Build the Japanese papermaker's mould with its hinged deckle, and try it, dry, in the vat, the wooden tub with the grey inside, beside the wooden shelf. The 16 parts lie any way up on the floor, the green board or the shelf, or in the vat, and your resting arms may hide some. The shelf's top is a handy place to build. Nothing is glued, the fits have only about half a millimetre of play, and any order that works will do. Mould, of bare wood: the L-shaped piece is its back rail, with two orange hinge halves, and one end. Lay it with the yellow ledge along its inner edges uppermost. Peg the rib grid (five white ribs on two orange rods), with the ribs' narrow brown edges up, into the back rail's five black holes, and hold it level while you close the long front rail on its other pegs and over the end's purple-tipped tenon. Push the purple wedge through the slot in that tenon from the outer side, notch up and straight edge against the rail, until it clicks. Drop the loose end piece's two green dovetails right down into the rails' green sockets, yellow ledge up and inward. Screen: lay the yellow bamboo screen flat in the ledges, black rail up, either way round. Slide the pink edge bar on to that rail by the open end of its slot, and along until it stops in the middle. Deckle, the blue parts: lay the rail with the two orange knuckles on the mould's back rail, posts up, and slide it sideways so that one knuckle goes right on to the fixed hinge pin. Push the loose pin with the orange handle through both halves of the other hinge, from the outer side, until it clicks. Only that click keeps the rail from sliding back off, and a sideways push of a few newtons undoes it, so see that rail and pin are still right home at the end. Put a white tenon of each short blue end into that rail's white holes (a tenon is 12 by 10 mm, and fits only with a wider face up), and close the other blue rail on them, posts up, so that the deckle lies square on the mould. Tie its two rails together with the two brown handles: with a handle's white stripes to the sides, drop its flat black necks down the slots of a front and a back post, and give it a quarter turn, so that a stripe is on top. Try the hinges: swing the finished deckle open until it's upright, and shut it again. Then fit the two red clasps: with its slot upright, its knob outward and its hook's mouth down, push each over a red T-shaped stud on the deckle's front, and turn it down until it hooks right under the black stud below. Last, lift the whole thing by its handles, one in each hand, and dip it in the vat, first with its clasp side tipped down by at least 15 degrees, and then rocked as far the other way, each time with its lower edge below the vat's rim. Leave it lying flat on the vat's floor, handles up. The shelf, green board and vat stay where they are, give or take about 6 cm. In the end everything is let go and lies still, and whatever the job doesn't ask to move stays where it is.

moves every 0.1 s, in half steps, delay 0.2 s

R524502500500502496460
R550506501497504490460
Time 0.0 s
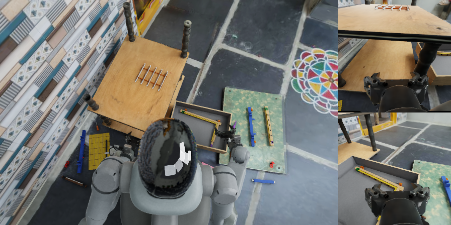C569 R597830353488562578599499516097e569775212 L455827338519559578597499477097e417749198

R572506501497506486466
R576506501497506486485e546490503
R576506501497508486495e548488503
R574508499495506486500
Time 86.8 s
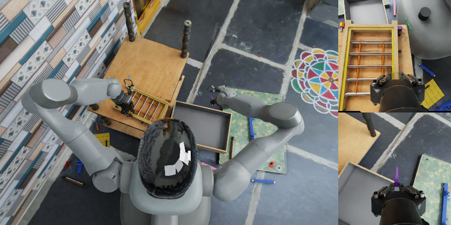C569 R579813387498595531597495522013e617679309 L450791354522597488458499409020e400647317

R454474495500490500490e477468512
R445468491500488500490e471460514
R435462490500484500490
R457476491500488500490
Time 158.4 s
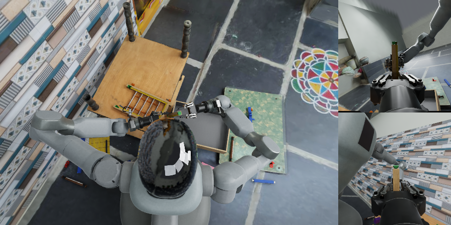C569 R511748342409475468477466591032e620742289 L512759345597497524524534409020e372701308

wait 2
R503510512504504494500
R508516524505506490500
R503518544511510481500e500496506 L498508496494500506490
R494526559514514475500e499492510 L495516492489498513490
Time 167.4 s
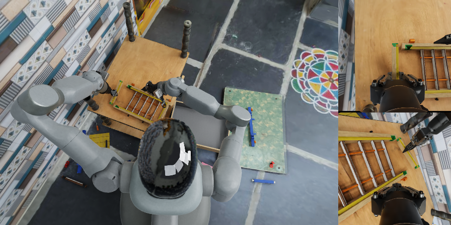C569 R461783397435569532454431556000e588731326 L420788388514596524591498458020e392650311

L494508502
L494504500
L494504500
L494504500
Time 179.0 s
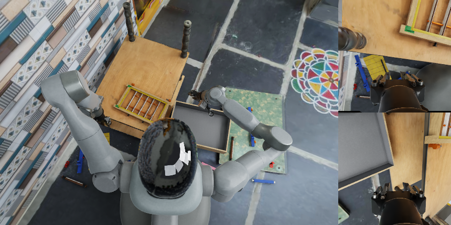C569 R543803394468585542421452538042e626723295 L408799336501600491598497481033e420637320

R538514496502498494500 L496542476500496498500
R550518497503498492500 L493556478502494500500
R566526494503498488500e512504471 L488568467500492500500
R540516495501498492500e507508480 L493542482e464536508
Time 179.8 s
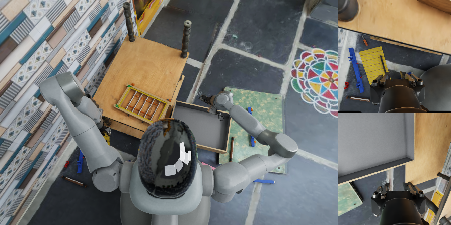C569 R562812392478587544414462533042e630723287 L405819328502600492599497489033e409653327

R540514495501498492500 L483542487502494502500
R550518495503496490500 L479556489504492500500e456554497
R563524490503498488500 L471566478502488500500e445564493
R542514495502498494500 L482540493502492500500
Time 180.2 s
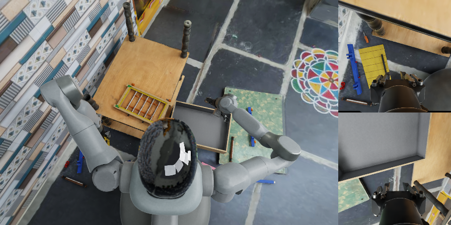C569 R575817390485588546410468531042e632721283 L400831324502600494600498495033e402664330

R540512495502498494500 L482540493502494500500
R552516495503498490500 L477556491504492500500
R563524488503498488500 L469568482504490502500
R540512493502498494500e505506482 L480542493502494502500
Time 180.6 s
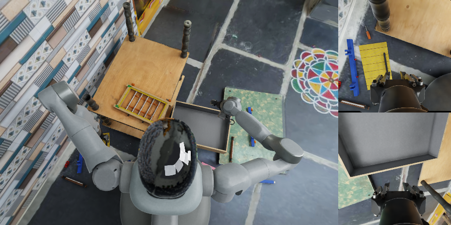C569 R585822388490588547408475529042e633721280 L396842321503600496600498501033e395674329

R542512493502498494500e505506482 L484542495502494502500e473542488
R554510501505496490500 L482558497504492502500e467558484
R568516494503498488500 L473570490504490502500
R540510493502500494500 L482544499502494502500
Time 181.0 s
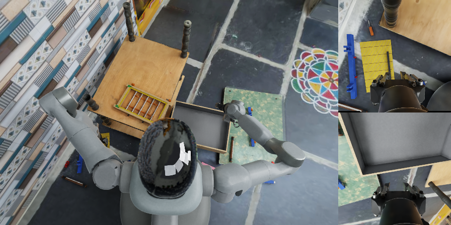C569 R596826387496588548405481526042e635721276 L392852319502600498600499506033e390685328

R540510493502498494500 L486532501502494502500
R552514493503496490500 L490536503502494502500
R569520488501496488500 L484544495502494502500
R540512493502498494500 L488526501e489526491
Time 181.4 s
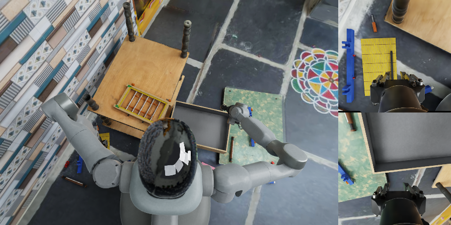C569 R605829385500587549404486525042e635720274 L390860319501600499599500510033e387693327

R542510493501498492500 L494508500e489508491
R551514489501496490500
R567518484501496488500
R544510491502498494500
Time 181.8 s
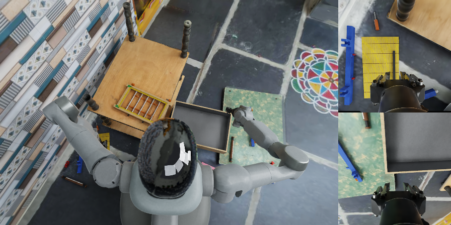C569 R617833382506587550403494522042e636719271 L388864319500600501599500512033e386698325

R537514490502498494500
R547520485501496490500
R558530474499496488500e501510484
R537516486500498494500e499510488
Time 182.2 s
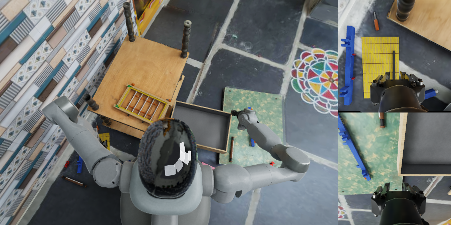C569 R628837379511586550402501519042e637719269 L388864319500600501599500512033e386698325

R531514488500498496500
R539520485501496492500
R552534469499496490500
R531522480500498494500
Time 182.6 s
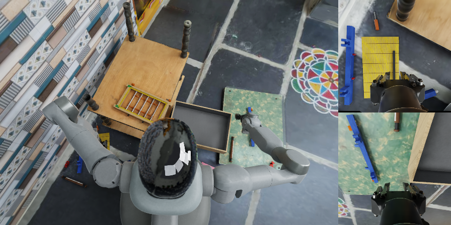C569 R636842375514585550402507517042e637720267 L388864319500600501599500512033e386698325

R533520482500498494500
R541524479499494492500
R550534467497494490500
R531520480500498494500
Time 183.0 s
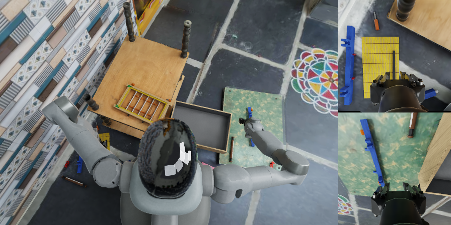C569 R646848368518585550402514513042e637720266 L388864319500600501599500512033e386698325

R529520480498496494500
R533520480499494492500
R535524476499496492500
R523520483498496494500
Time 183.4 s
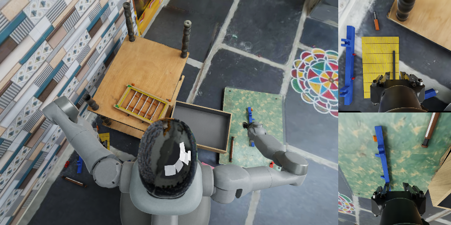C569 R653852363522584549402519510042e637721265 L388864319500600501599500512033e386698325

R512512493
R508508497500498498500
R506508496
R506508496502496500500
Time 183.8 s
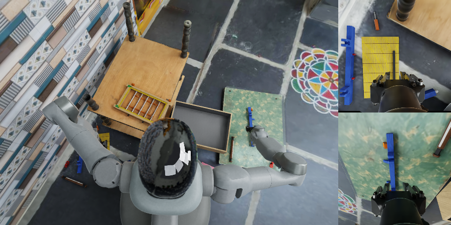C569 R660856359525584548403524508042e637722265 L388864319500600501599500512033e386698325

R504508498500496498500
R504506498
R500506500
R502506500502498500500
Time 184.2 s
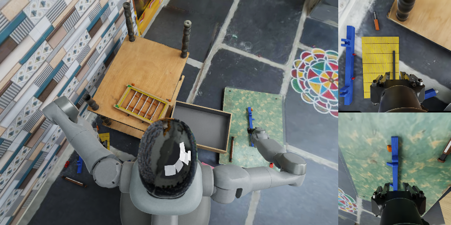C569 R662858357526584548404526506042e637722265 L388864319500600501599500512033e386698325

R502506500
R496502502
R492500506
R491498509
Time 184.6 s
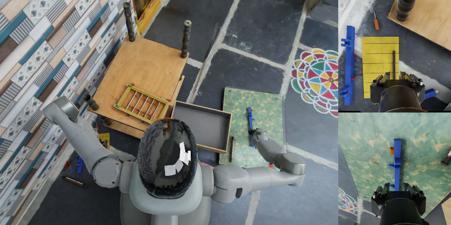C569 R664859355526583549404527506042e636723265 L388864319500600501599500512033e386698325

R491498509
R491498509
R491498509
R491498509
R491498509
R492498506
R496498506
hold
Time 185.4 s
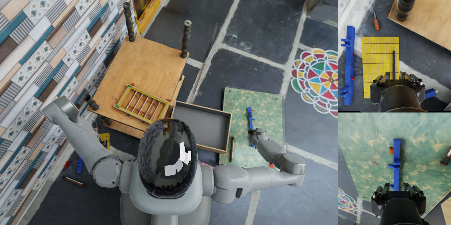C569 R663859356526583549404526505042e636723265 L388864319500600501599500512033e386698325

hold
hold
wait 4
R494512498 L500518498500500500489
R488524499500498500500 L498536498500500500489
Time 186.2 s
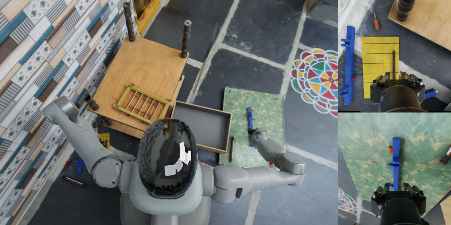C569 R663859356525583549404526505042e636723265 L388864319500600501599500512033e386699325

R498536496 L498546500500502500492
R513538491 L498544504
R521534491498502498500 L498538504
R517528491 L498530502
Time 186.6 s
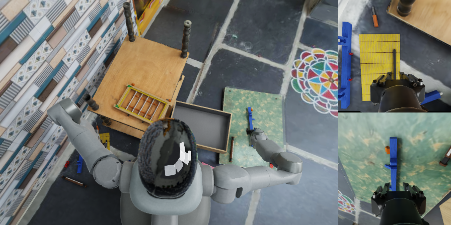C569 R663864357525583550403526505042e635726267 L388873318500600500599500512023e388706326

R506516496 L500516504
R506514498 L502512504
R504516502 L502516504
R504518502 L502516504
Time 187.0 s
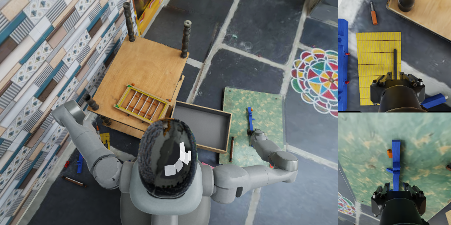C569 R665867357526583549404526506042e633729269 L387877318500600500599500511023e389711327

R502518502 L500516504
R504514500 L502512504
R504514500 L502512504
R504514500 L502512506
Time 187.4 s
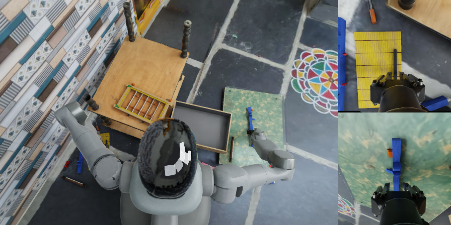C569 R666870358526583549404526506042e632732271 L387880317500600500599500511023e390714327

R502510498498500498460 L502508504500500498478
R500506494498500498460 L502502502500500498478
R500504494500498498470 L504502502500500500487
R498502496500498500481 L504500502500500500492
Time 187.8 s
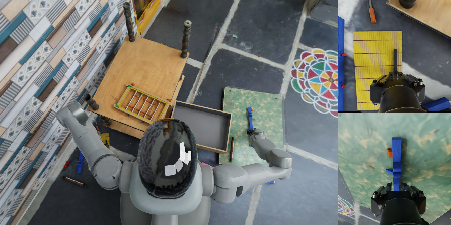C569 R666871359526583549404527506025e631734272 L387881318500600500599500512012e390715327

R500502496500500500480 L504500502500500500492
R500502496500500500480 L504500502500500500492
R500502496
R500502496
R500502496
R500502496
R500502496
R500502496
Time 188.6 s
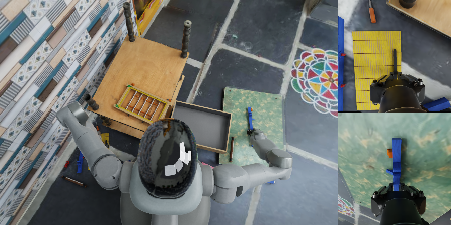C569 R666871359526583549404527505020e631734272 L387881318500600500599500512010e390714327

R500502496
R500502496
R500502496
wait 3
L504476502
L504452502
L507436490498504498491
L512432475496508496491
L514434473494508496491
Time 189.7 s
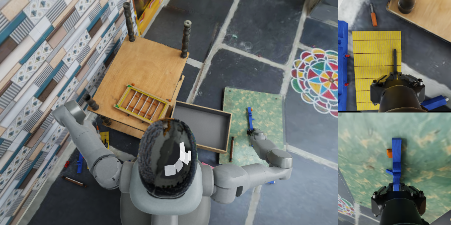C569 R666871359526583549404527505020e631734272 L387874318500600500600500510010e389707327

L512432473492512497491
L513430477494516496491e483430483
L513430477494516496491e485430479
L511456483496508496491
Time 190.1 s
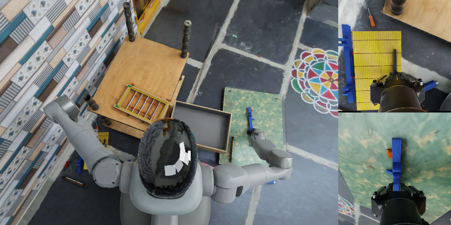C569 R666871359526583549404527505020e631733272 L389860314501600495600499500010e387694326

R500476498 L511438489496512496491
R500452498 L513406485494522496491
R481424521504494504490 L517388489494524496491
R459410541510488507490 L517388485494524496491e525390478
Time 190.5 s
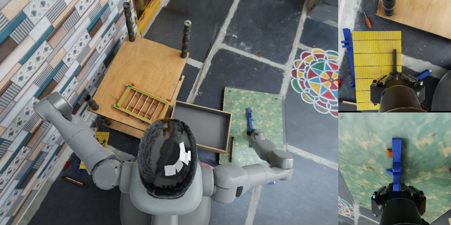C569 R665869356525584548404527505020e633730270 L390845312503600492599496488010e387679323

R435410552515482511490 L517388485494522496491e526390468
R425416553515480513490 L519390485496520496491
R423414553515480513490 L517390483498520496491
R425412553515480513490 L517390477496520498491
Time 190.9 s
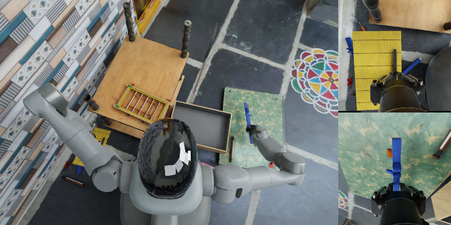C569 R653854363513582555402519495020e637721265 L393823310503599488596494472010e395657319

R425410551515480513490 L517390477498520498491
R425410547517480511490 L519390477500520498491e558398432
R416412539515480513490 L519390477500520500491e559402418
R410418530513478513490 L523392479500520500491
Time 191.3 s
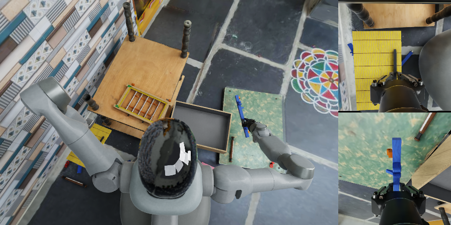C569 R636838371497578563402511482020e639714260 L395800306502599486590492457010e408636310

R421432525513480511490 L526412494504520498491
R433446518511484509490 L528434506504518498491
R439454514509484509490 L531442514504520498491
R459464515506490506490 L521462511504514498491e511476445
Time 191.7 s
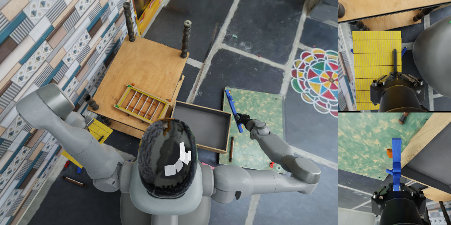C569 R621828373483573566405505470020e640711258 L399783305501599487583492445010e419622297

R461466517506492506490 L525476518504514496491e489486453
R447460515508488507490e499504490 L536478528504518494491
R435454516509484509490e499506492 L540476536504522494491
R459462517506490506490 L526484524502516496491
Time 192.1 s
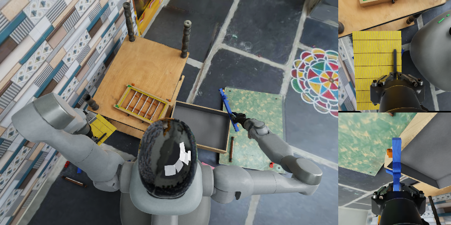C569 R608823373472570566408500461020e640710256 L405775309501599489575492434010e423617287

R461464517508490505490 L524486527504516498491e480498473
R447464511508488507490 L532486532504520496491e474500470
R433458512509486509490 L544484537504524494491
R455466513506490506490 L528488526502514496491
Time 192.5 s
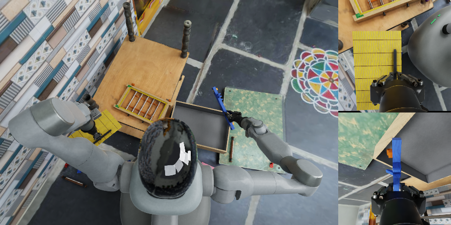C569 R598817374463566565412496453020e640710256 L411772315503599490565491425010e422616284

R455464513506488506490 L526492524502514498491e486504495
R443460512506486508490 L534496530502520496491e480506499
R429454515509484509490 L544494533502524494491
R451464513508490505490 L527496522500516498491
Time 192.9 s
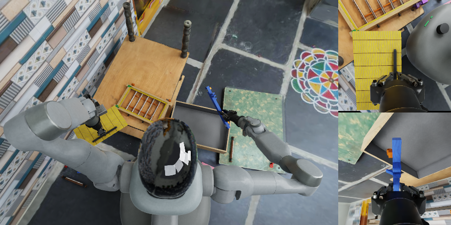C569 R587812374454563563416493446020e640710256 L417770320504599491554490417010e421616283

R453464513508490505490 L529498520500516498491
R443460512508486507490 L537500522500520498491e487508515
R431452510509484509490 L544498527500524496491e485510517
R453464511506490506490 L529498518500516496491
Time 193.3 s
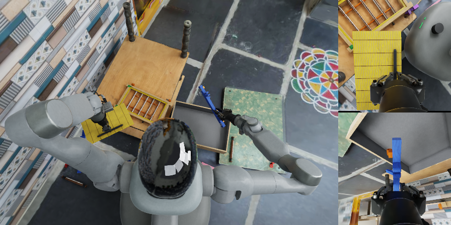C569 R577807374446558560422491438020e640711257 L424770325504599490542489410010e420617286

R453464511506490506490 L529500518500516498491
R442458508506486508490 L537500518500520498491
R428452509509484509490 L544498523500524498491
R454464509508490505490 L529498514500516498491e493506512
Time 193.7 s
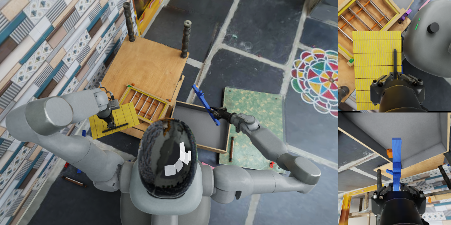C569 R566802373438554556428488432020e640712259 L431770329505599489530488405010e419619289

R452464507508490505490 L525500518502516498491e489508513
R442458506506486508490 L530500526502520498491
R428450507509484509490e495522512 L534500532502524500491
R454462509508490505490e496518506 L521500523502516500491
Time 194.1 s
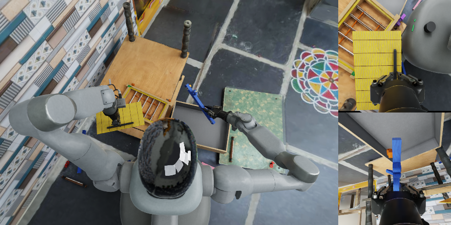C569 R555796373431550552434487426020e639714260 L437770333504599489516489402010e419620293

R452462507506490508490 L519500523502516500491e495508514
R442456504506488508490 L522502531504520500491e493512520
R430450502509484509490 L526504538504522500491
R452462505508488505490 L518502525502514500491
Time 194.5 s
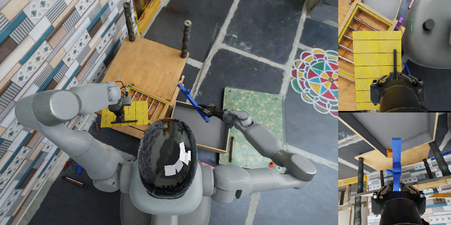C569 R547792372426546549440487421020e638716262 L441770338502599490504490401010e420621296

R454464505506490506490 L518502525502516500491
R444456502506488508490 L522504531504522500491
R430446500509484509490 L528504536506524500491e498514524
R454462503508490505490 L520502525504514500491e489512515
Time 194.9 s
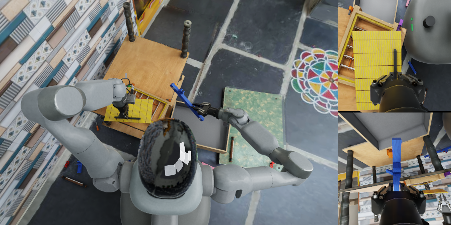C569 R535785371419540542449486415020e637719266 L445771345501600493489493401010e421623301

R454462503508490505490 L519504523502514500491
R446456499506488508490 L522508529502520500491
R432448496509484509490 L530508534504524500491
R454462501506490506490 L519504523504514500491
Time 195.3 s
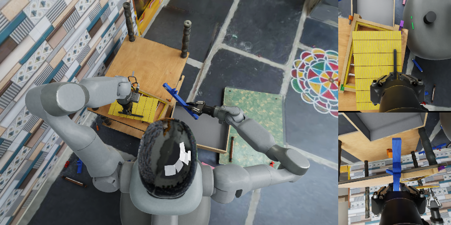C569 R526780370415536538455487412020e636721269 L449772350500600495478495403010e422625305

R454462501506490506490e489522519 L521512523502514500491e491518523
R448458499508488507490e487526521 L522518525502520500491e490524531
R446456497508488507490 L526518524502518498491
R456464499506490506490 L521514521502514498491
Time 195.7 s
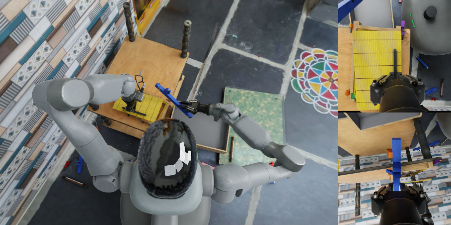C569 R514773368410531531464488407020e634725274 L454775356499600497463497407010e423628311

R472472502504494504490 L513508513502508500491
R476478504504496504490 L506514506
R476480504504496504490 L502520502e487518515
R476480504506494504490 L500520498e483520515
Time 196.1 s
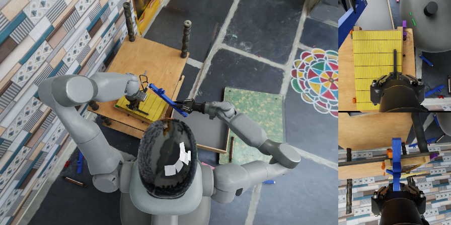C569 R509770367408528527469488406020e632727277 L457777358500600499458499409010e424631314

R480484505506496502490 L504516500
R484486507504498502490 L502514500
R484486505 L500514500
R484486505504496502490 L500514500
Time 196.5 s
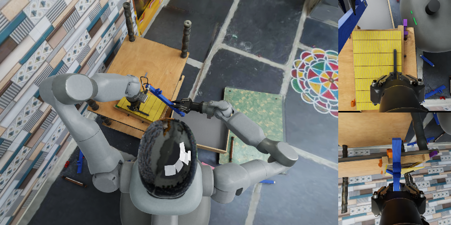C569 R504768366407527525472489405020e631729279 L457782358500600499457499410010e422634317

R484484505504496502490 L500512500
R490486507 L500506502
R496490506 Le492504503
R498490506 Le492504501
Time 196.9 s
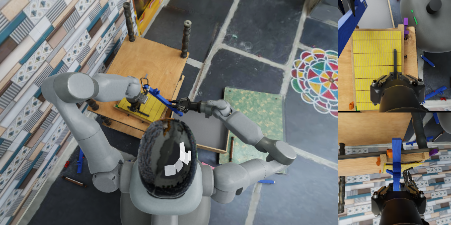C569 R502768366406526523474489404020e630730281 L457784358500600499458499409010e422635319

R498490506
R498490506
R498490506
R498490506
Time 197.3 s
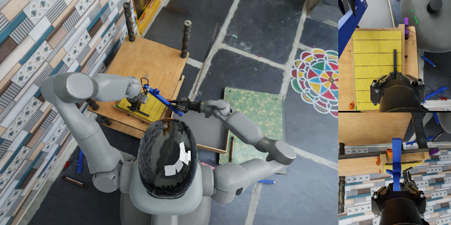C569 R502767366406526523474490404020e630730281 L457784359500600499457499410010e422636319

R498492504
R500494504
R500496502
R500496502
R500496502
R500496502
R500496502
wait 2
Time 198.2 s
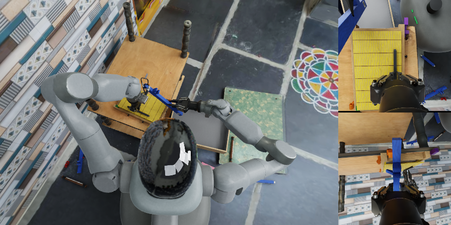C569 R502767366406526523474490404020e630730281 L457784359500600499457499410010e422636319

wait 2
L498504500502502500491
L498510502
L498508498
L498504496
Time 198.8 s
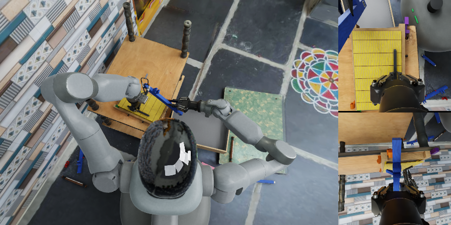C569 R502766367406525523474491404020e630730281 L457784359500600500457500410010e422636319

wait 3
L498502498
L498504498
L500506498
L500510498
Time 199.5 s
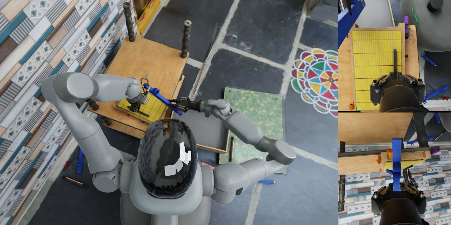C569 R502766367406525523474491404020e630730281 L457785359500600500457500410010e422636320

L500510498
L500510498
L500510500
L500508500
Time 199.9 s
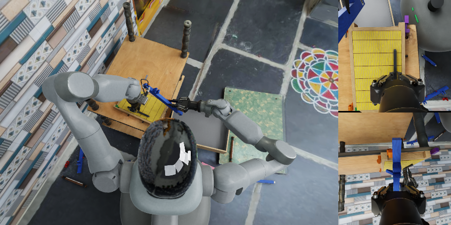C569 R502766367406525523474491404020e630730281 L457787359500600500457500410010e422637321

L500500500
hold
L500498500
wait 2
L502498498
L502500500
L502500502
L500500502
L498500504
L498502502
L496502500
L496502498
